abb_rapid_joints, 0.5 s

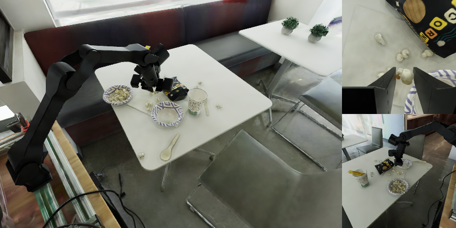R joints 6 138 116 -50 -7 -29, 536 76 85, 30 15 -94, 58 -81 6, 22. Camera 173 -423 622, 46 48 -75, 75 -66 3
MoveAbsJ [5.9,138.3,116.2,-49.6,-6.9,-28.9], vmax, fine, tool0;
g_MoveTo 21.6;

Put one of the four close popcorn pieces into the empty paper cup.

MoveAbsJ [-5.8,136.6,115.4,-26.6,-1.2,-2.7], vmax, fine, tool0;
g_MoveTo 20.9;
